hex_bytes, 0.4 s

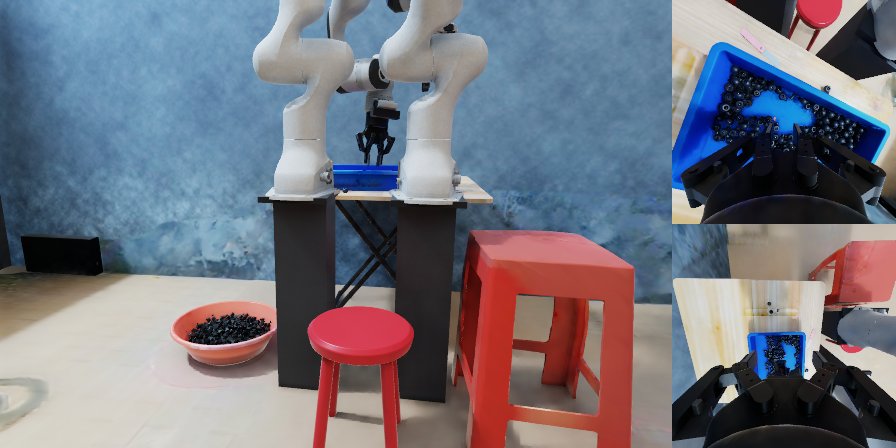R 284 -132 1440, -1 100 -3, -16 -3 -99, 85. L 123 96 1454, -9 99 -14, -96 -13 -26, 31. Camera 712, 0 21 98, 100 0 0

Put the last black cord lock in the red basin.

80080080080080080000489F83799280780D802A1A
